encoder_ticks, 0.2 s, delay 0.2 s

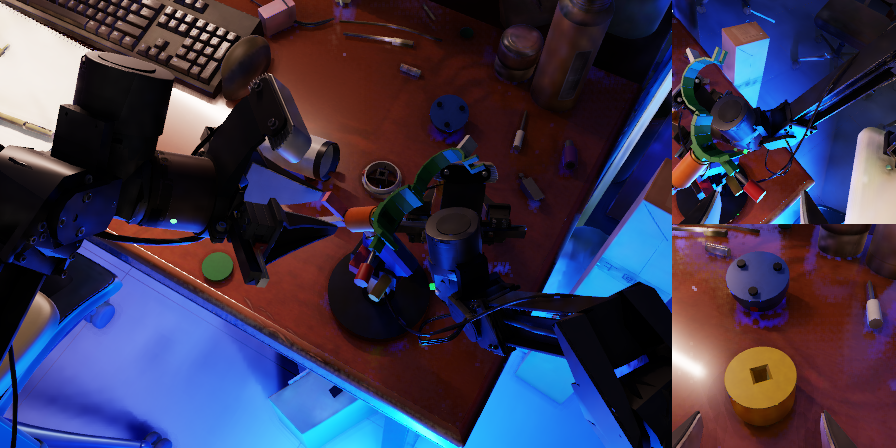R joints 28 123 62 37 30 11, 514 -131 30, 92 -8 -38, -7 -100 2, 59. L joints -25 91 110 -63 43 21, 301 36 353, 17 -83 -53, -92 -33 21, 39. Camera 2 -4 879, 48 4 -88, 2 -100 -3
2365,3445,2755,2464,2391,2176,59,1767,3083,3297,1332,2536,2285,39

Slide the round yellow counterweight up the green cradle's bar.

2365,3446,2756,2464,2391,2176,60,1757,3113,3361,1307,2561,2103,41
